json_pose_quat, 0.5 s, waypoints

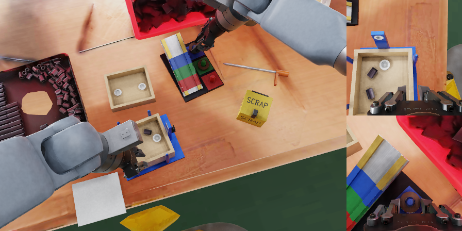R 710 -130 38, 24 35 -91, 83 -55 1, 36. L 381 109 96, 5 -33 -94, -99 -12 -1, 22. Camera 210 80 837, 34 -9 -94, -27 -96 0
{"right": {"position": [0.710, -0.130, 0.038], "rotation": [0.099, -0.860, -0.462, -0.192], "gripper": 0.036}, "left": {"position": [0.381, 0.109, 0.096], "rotation": [0.110, 0.738, -0.653, 0.129], "gripper": 0.022}}

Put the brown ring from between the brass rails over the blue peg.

{"right": {"position": [0.709, -0.132, 0.025], "rotation": [0.101, -0.861, -0.461, -0.192], "gripper": 0.051}, "left": {"gripper": 0.023}}
